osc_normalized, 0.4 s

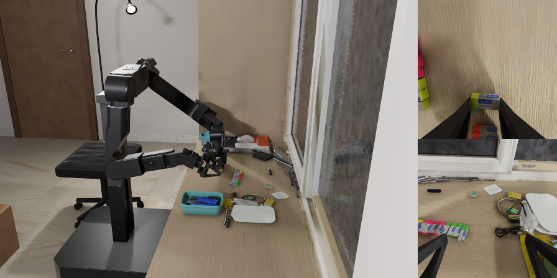R 446 -236 105, 94 -1 -34, 0 -100 3, 99. L 433 -29 21, 9 -19 -98, -99 12 -11, 33. Camera 545 -1772 813, -9 94 -34, 100 9 0

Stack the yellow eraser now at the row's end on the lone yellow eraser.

[0.000, 0.000, 0.000, 0.000, 0.000, 0.000, -0.98, -0.005, -0.007, 0.005, -0.016, -0.002, -0.003, -0.16]
